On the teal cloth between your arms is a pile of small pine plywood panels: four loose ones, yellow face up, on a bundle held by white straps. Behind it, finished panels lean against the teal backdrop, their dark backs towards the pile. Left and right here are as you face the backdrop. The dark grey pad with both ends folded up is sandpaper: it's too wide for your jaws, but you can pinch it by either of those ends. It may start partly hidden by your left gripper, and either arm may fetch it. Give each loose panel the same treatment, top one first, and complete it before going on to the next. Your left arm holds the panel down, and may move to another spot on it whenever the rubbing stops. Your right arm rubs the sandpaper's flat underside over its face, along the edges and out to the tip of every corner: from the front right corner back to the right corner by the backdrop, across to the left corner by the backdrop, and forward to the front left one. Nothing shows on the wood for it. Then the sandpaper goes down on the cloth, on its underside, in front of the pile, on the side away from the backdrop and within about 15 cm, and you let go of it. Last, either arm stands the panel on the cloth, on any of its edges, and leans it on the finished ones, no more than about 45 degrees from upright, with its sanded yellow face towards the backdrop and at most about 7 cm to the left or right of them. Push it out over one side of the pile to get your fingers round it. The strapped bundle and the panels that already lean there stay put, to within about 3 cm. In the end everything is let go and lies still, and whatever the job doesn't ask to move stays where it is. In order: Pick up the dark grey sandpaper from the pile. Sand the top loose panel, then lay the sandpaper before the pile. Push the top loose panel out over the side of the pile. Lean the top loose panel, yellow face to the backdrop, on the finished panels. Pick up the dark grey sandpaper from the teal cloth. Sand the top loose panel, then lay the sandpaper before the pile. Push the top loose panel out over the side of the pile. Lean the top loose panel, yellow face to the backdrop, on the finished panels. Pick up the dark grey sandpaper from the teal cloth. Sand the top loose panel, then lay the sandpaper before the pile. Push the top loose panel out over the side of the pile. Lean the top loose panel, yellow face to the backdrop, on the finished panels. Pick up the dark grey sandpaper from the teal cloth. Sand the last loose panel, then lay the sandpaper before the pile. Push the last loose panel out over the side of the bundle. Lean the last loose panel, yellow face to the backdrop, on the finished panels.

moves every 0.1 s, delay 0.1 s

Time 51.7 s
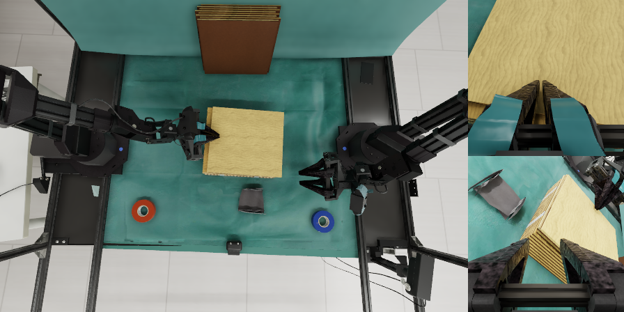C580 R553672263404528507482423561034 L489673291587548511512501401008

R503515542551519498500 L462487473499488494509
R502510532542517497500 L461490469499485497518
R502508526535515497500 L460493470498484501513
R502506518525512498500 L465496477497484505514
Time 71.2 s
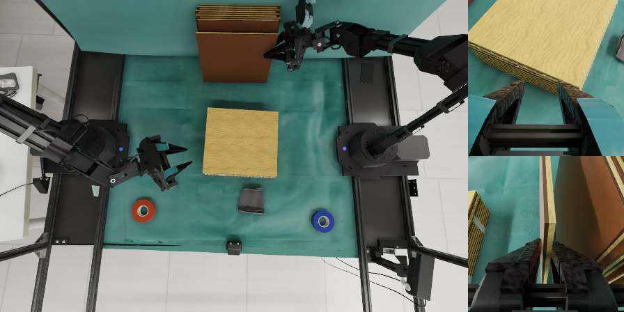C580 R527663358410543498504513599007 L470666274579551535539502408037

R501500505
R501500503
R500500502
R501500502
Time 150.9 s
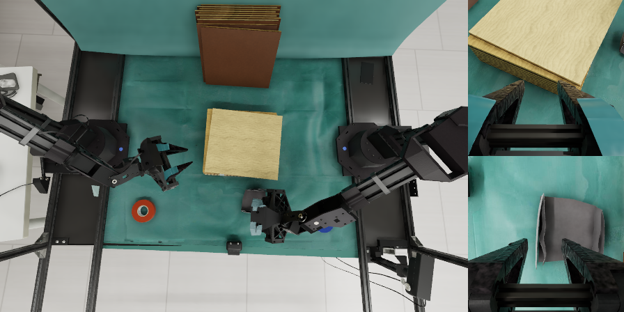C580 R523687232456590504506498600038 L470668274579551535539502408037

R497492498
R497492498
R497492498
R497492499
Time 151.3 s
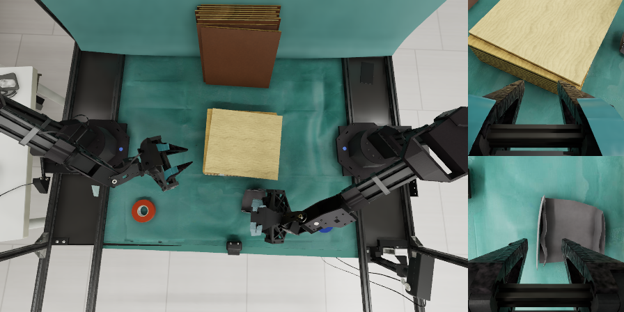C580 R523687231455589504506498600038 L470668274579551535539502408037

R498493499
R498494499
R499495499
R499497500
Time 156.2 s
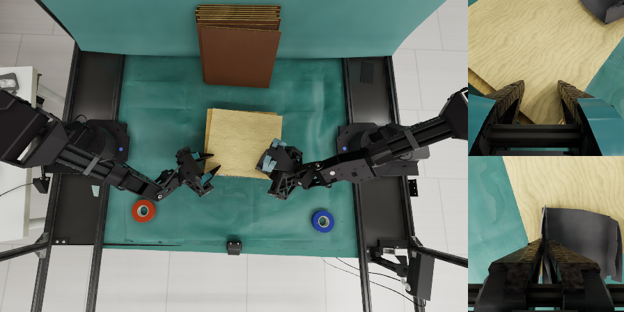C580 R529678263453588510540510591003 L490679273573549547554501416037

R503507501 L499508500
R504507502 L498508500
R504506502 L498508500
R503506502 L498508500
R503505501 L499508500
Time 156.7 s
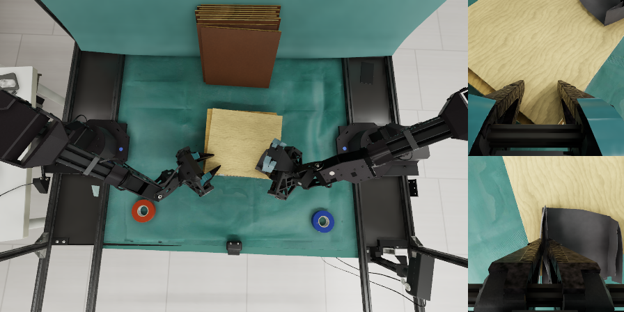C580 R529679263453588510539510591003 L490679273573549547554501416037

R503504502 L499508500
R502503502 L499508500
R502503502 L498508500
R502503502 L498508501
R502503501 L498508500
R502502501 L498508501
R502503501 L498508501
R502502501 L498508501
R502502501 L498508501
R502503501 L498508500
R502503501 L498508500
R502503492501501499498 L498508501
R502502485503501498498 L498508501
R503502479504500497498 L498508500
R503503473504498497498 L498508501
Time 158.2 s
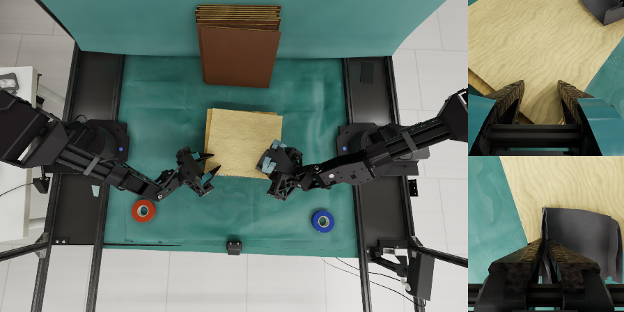C580 R529679263455588515543506590003 L490679273573549547554501416037

R504498485502495498498 L498508500
R506494498500491499498 L498508500
R508496518499489499498 L498508500
R507500535498491500498 L498508501
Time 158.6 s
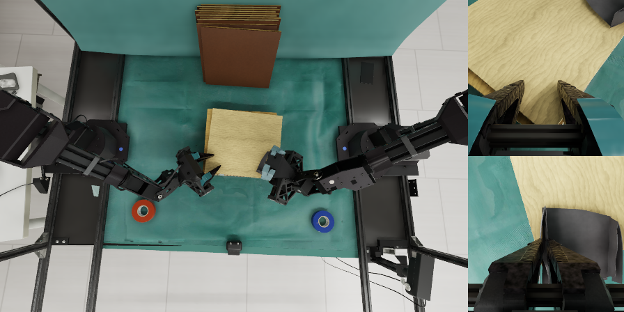C580 R531679262456589513533503594003 L490679273573549547554501416037

R506502547498493501498 L498508501
R506504551499493501498 L498508501
R507504552499494500498 L498508500
R507503553499496499498 L498508500
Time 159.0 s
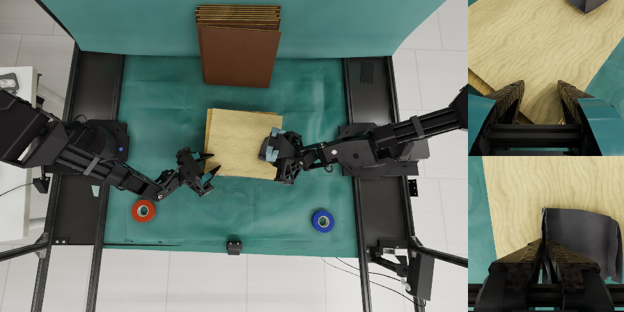C580 R532679277453588506520505598003 L490679273573549547554501416037

R509503554499498499498 L498508501
R509503553499498499498 L498508501
R509503553499498499498 L498508501
R509503552498498499498 L498508500
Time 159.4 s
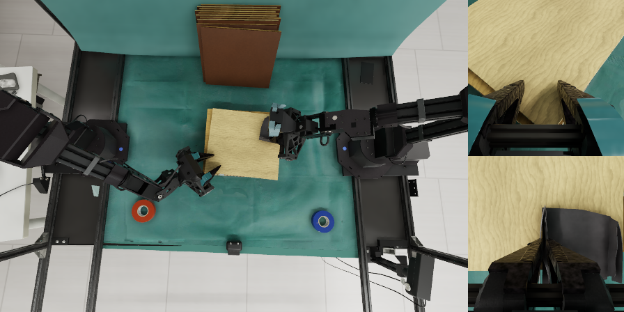C580 R534678295453588503512503599003 L490679273573549547554501416037

R508502543498500500498 L498508501
R506503534498501499498 L498508500
R503497520 L498508500
R502492512 L498508501
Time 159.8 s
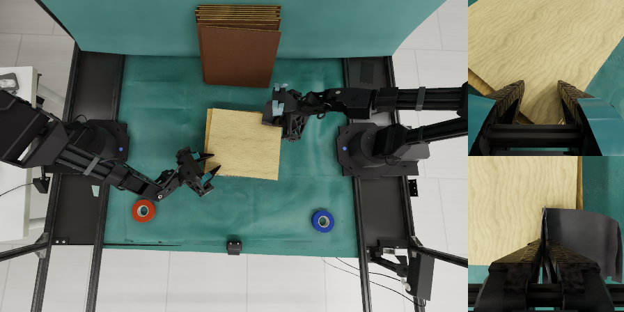C580 R536678305453588500510505599003 L490679273573549547554501416037

R493494505498501500498 L498508501
R482496499496500501498 L498508501
R479501498497501502498 L498508501
R480504498 L498508501
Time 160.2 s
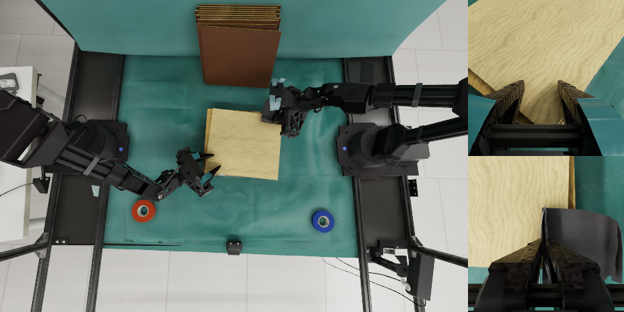C580 R534678307454589498511508599003 L490679273573549547554501416037

R475504498 L498508501
R469502498 L498508500
R460503496 L498508501
R453503495 L498508501
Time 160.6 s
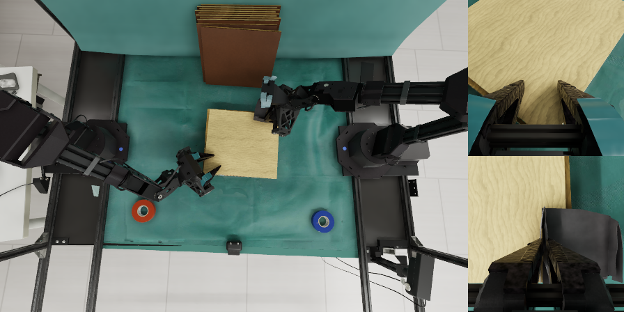C580 R529679308453588499512507599003 L490679273574549547554501416037

R500500500500500500498 L500500500500500500500
R500500500500500500498
R507500499
L499502500
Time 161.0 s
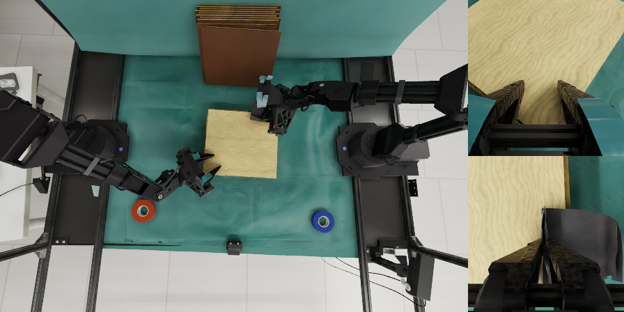C580 R526679308453588499513508599003 L490679273574548547553501416037

hold
L500502500
R499495500 L499507500499500502500
R499491500 L499511500499500504500
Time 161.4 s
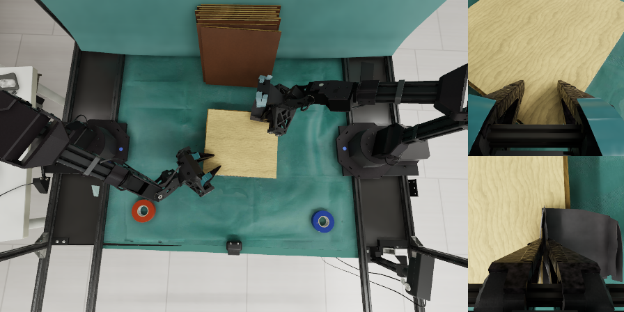C580 R526678308454589499513508599003 L490679273574548547553501416037

R504491497499496500498 L500510500499500503500
R509491494499491501498 L500510500499500503500
R506492496499494502498 L499509501499500503500
R502493498 L499509500499500503500
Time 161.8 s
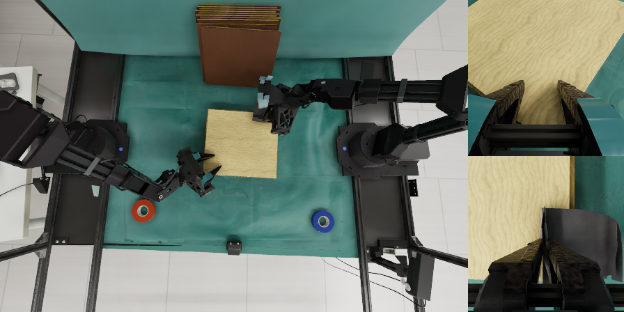C580 R529678307456589495507509599003 L491679273573549547554501416037

R499493499 L498510500499500503500
R499492499 L498510500499500503500
R498492500 L498509501
R498492499 L498509501
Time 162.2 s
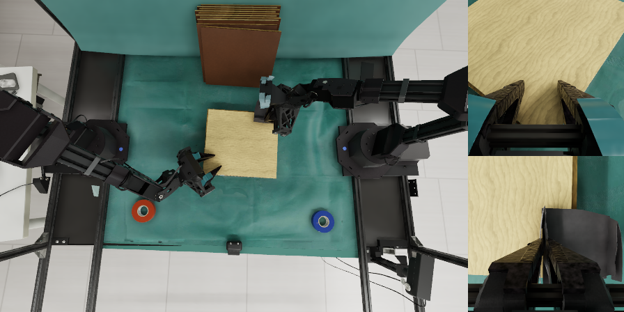C580 R529678307455589494507510599003 L491679273573549547554501416037

R498494499 L498509501
R498496500 L498509501
L498509501
L498509501
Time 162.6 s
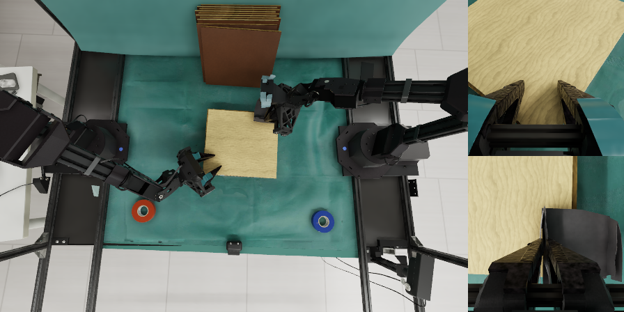C580 R529676307454589495507510599003 L491679273573549547554501416037

L498510501499500503500
L498510501499500503500
L498510501499500503500
R500503501501499500498 L498510501499500503500
R499507501 L498510501499500503500
R498509501 L498510501499500503500
R497511500 L498510501499500503500
R487509499 L498510501499500503500
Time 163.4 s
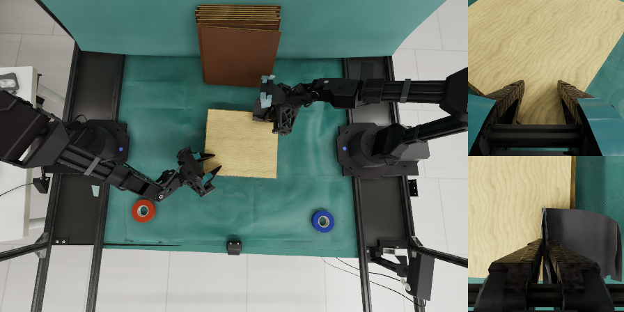C580 R528677307453588495506508599003 L491679273573549547554501416037

R476506499 L498510501499500503500
R464502498 L498510501499500503500
R457503496 L498510500499500503500
R455503496 L498510501499500503500
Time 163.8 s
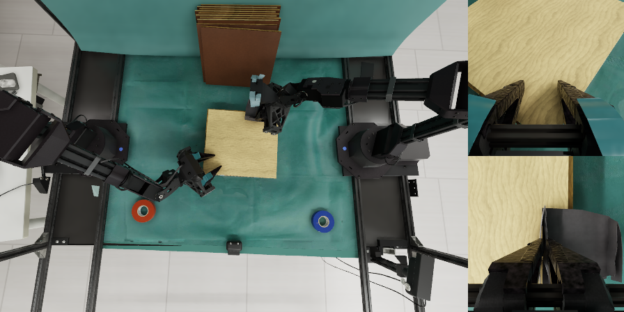C580 R518678308453588496507509599003 L491679273573549547554501416037

R454503496 L498510500499500503500
R454503497 L498510501499500503500
R454503497 L498510501499500503500
R454503497 L498510500499500503500
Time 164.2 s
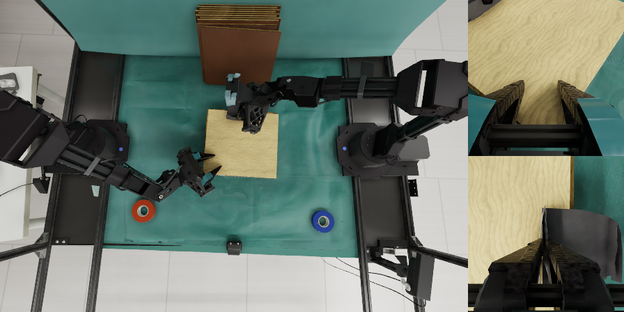C580 R502678309453588495507509599003 L491679273573549547554501416037

R454503497 L498510501499500503500
R460503496 L498510501499500503500
R468502495 L498510501499500503500
R481503495 L498510501499500503500
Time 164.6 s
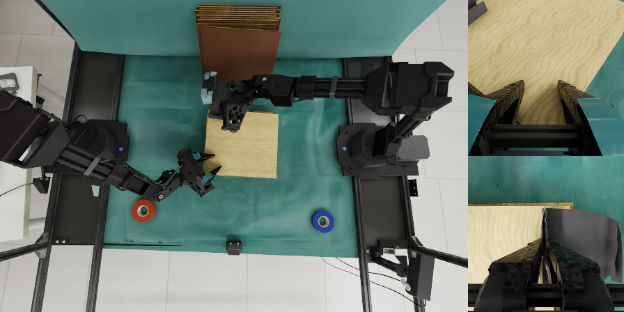C580 R489678310453588495507509599003 L491679273573549547554501416037

R490503494 L498510501499500503500
R495502494 L498510501499500503500
R497502494 L498510500499500503500
R497502494 L498510500499500503500
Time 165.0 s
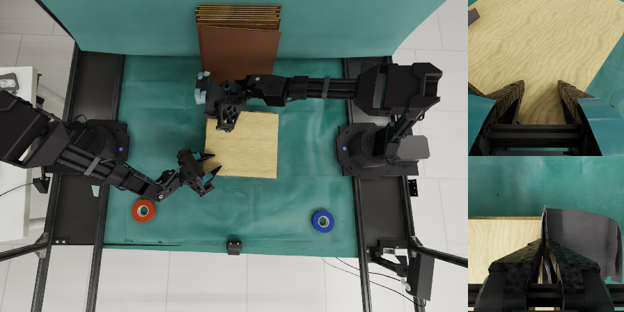C580 R487678310454588495506508599003 L491679273573549547554501416037

R497501494 L498510500499500503500
R498502494 L498510501
R499502495 L498510501499500503500
R499502494 L498510500499500503500
R499501495 L498510500499500503500
R500502496 L498510500499500503500
R500501496 L498510500499500503500
R500502496 L498510500499500503500
R500501496 L498510501499500503500
R500501497 L498510501499500503500
R501502496 L498509501
R501502496 L498510500499500503500
R500501497 L498510500
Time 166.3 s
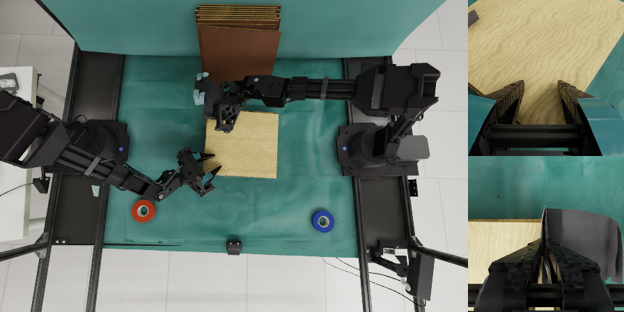C580 R486679309453588495506508600003 L491679273573549547554501416037

R501501498 L498510500
L498510500499500503500
R501502500 L498510500499500503500
L498510500499500503500
R501501495504500500498 L498510500499500503500
R501500490507500499498 L498510500
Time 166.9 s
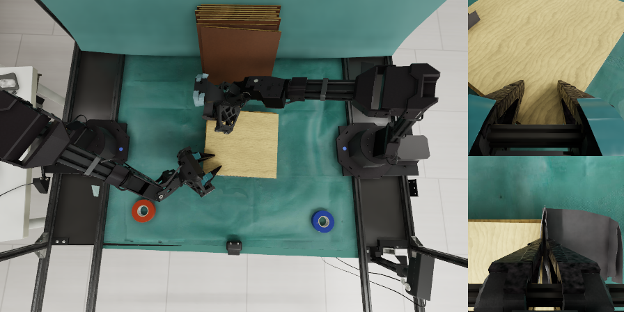C580 R486679309453588496506507600003 L491679273573549547554501416037

R500500478510499499498 L498510500499500503500
R500502468510498499498 L498510500499500503500
R499501458507497499498 L498510500499500503500
R499501454504497499498 L498509500
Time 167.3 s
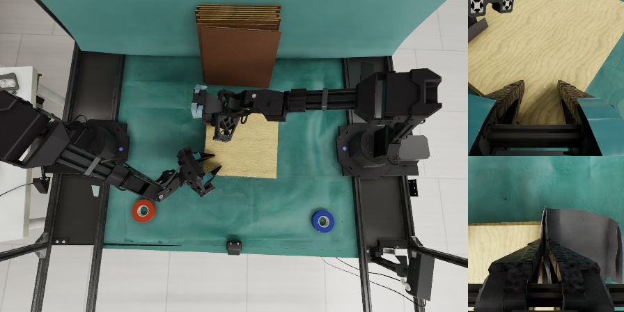C580 R485679300454588505508498600003 L491679273573549547554501416037

R500502460497498500498 L498510500499500503500
R501502467492498500498 L497510501
R502492480491499500498 L497510501500500503500
R502482486492499500498 L498509500
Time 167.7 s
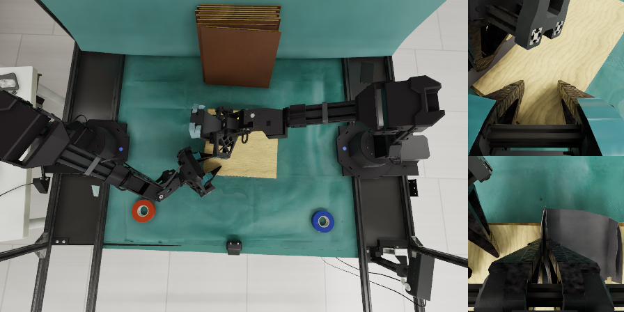C580 R484679289453589499506504600003 L491679273573549547554501416037

R502483491495499500498 L498510500
R499485497 L498510501499500503500
R497490503 L493506500500502502500
R496494506501501503498 L488502499501503501500
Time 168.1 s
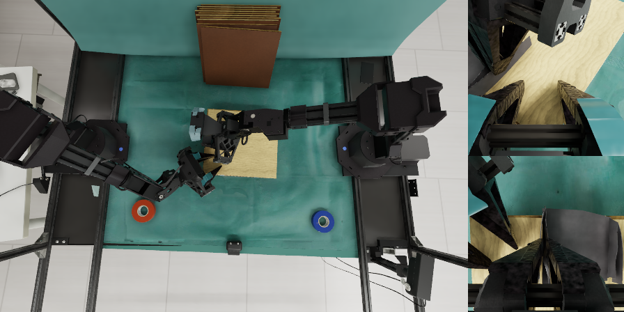C580 R486678285456590494505509599003 L491679273574549547553501415037

R496494507501501503498 L477493497501506499493
R497495508501500503498 L467484497500509498493
R498494511 L462475502502516492487
R499494512 L462468508504522486490
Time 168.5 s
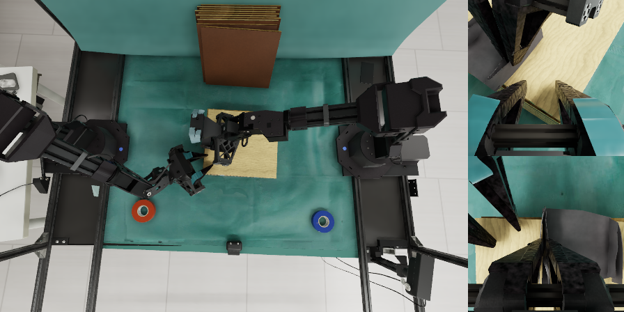C580 R485678284455589494504509599003 L481676273579547540545501411028

R499494512 L467474522505525484487
R499494512 L475481529506524485492
R499494511 L483490526505516490500
R499494510 L487495528503512493494
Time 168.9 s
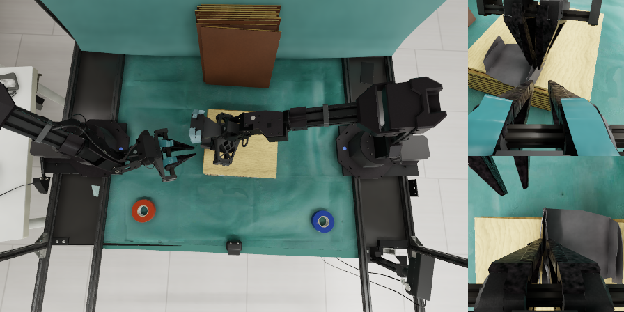C580 R485678284455589494504509600003 L472668282593530520522499402016

R499494509 L491494528500512494494
R499494508 L493497527500508496500
R499495503 L496500528500507499500
R499497500 L498501514501507500500
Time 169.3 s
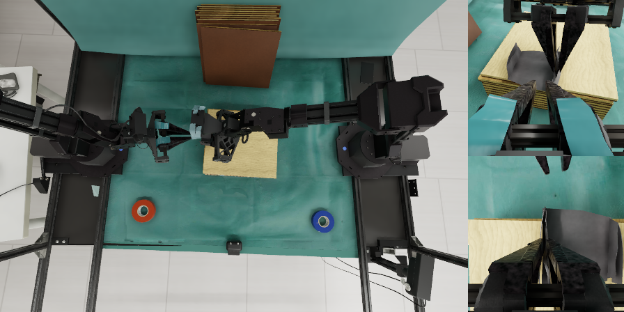C580 R485678287454589495506509599003 L470667290596525508510495401010

R499498498 L500501528500506501500
R500498498 L504500529500510503500
R500498498 L504500529501508504500
R499498499 L507500534503510506500
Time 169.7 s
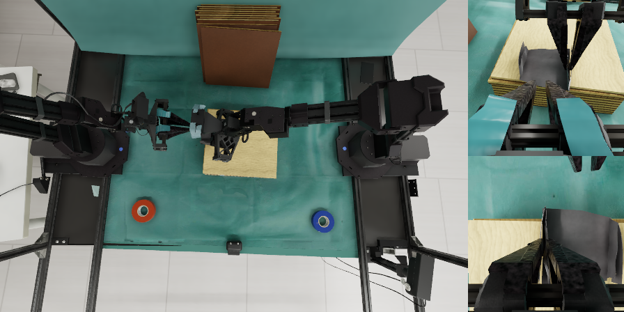C580 R485677287454589495505509599003 L470668301596529502504494400010

L514502531505518510495
L511502528506514509495
L513504530509517512500
L525510517508520511496
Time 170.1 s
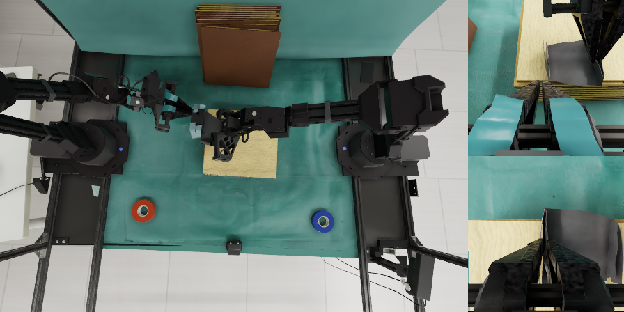C580 R485677287454588495505509599003 L474670309590541484484497401002

L534514514507519510500
L536515503504516506500
L536513496503513503500
L528507494501509501500
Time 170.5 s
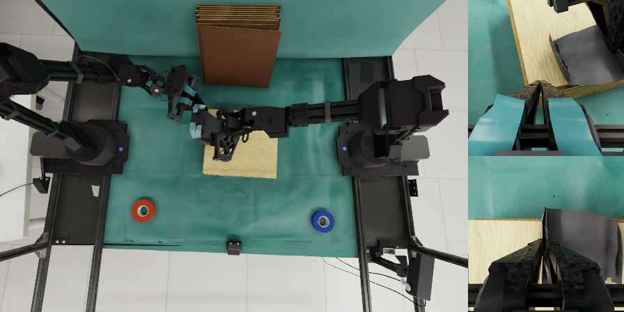C580 R485677287454589495505508599003 L484677313581551470466500406000

L520502496501506500500
L512499498
L507499499
L505501499
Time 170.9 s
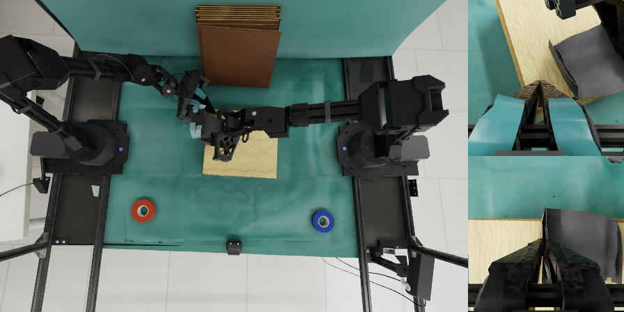C580 R485677287454589495505508599003 L488679312578553467461499408000

L505504499
R499505499 L504508498
R499511499 L503510499
R500511499 L501510498
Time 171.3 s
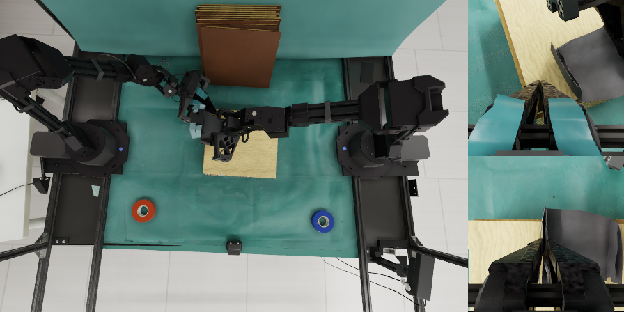C580 R484677287452588495505508600003 L489679312580550467461501408000

R502511499 L500509498
R504511499 L499509498
R504511499 L499509498
R504511499 L499509498
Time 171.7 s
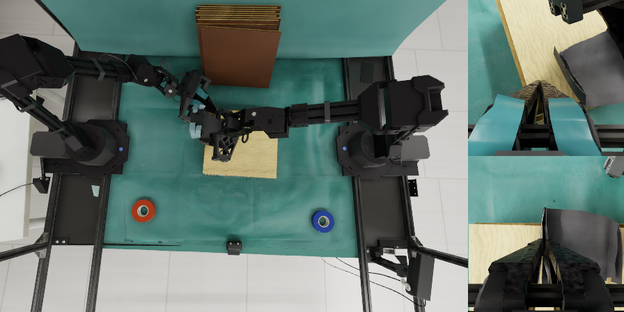C580 R484677287452588495505508600003 L489679312580550467461501408000

R503508499 L499509498
R503506500 L499509498
R502504499 L499509498
R502503499 L499509498
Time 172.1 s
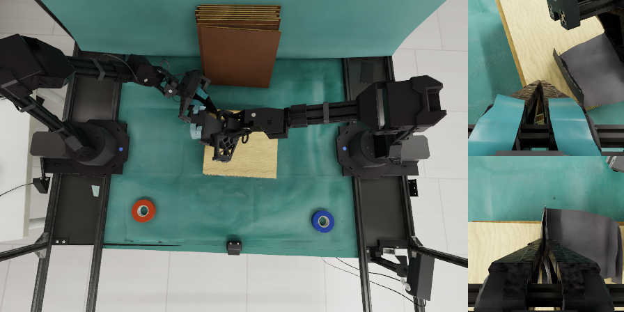C580 R485679287453588495505508600003 L489679312580550467461501408000

R502504500 L499509498
R502504500 L499509498
R502503500 L499509498
R502503500 L499509498
R501503499 L499509498
R501502500 L499509498
L499509498
R501502500 L499509498
R501502500 L499509498
R501502500 L499509498
R501502500 L499509498
R501502500 L499509498
R501502500 L499509497
R501502499 L499509498
R500502489501499499498 L499509498
R499502479501498499498 L499510498
R498502463501496499498 L499509498
R497502447501493499498 L499509497
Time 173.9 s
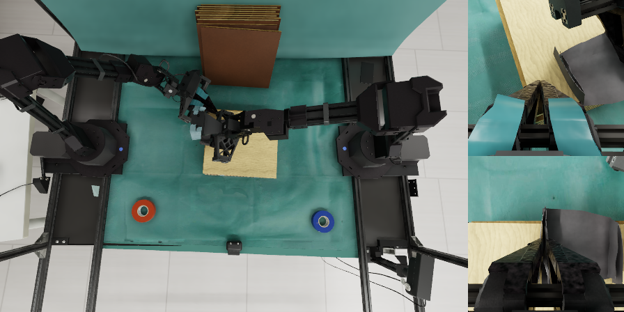C580 R484679286453588497507507600003 L489679312580549467461501408000

R497503433502490499498 L499509498
R498503428502489499498 L499509498
R498502429501490499498 L499509497
R499501431500490499498 L499510498
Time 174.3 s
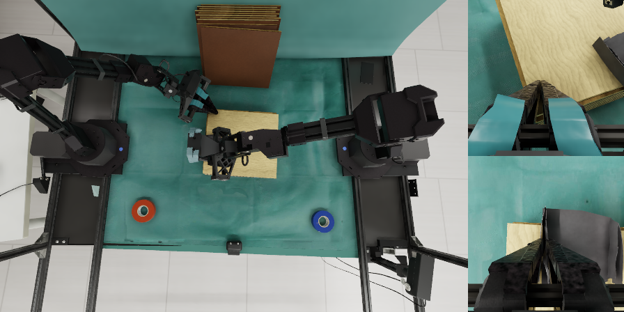C580 R483679269453588496499505600003 L489679312580549467461501408000

R501493433500492500498 L499510498
R504485432500494500498 L499510498
R516485427500498500498 L499510498
R525485431500502502498 L499510498
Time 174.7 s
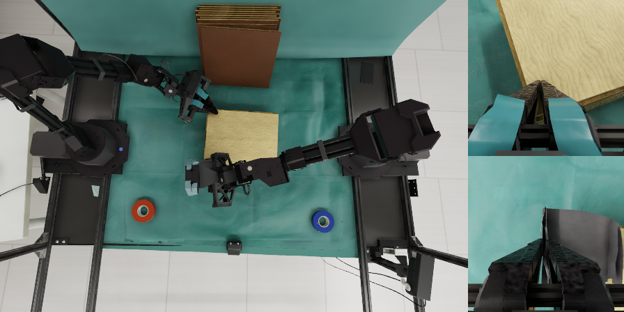C580 R486679248457590494494504600003 L490679312580549467461501408000

R536493445500504504498 L498506498
R546498458500505504498 L497503498
R551505478499505505498 L495496497
R553512493499504506498 L493491497
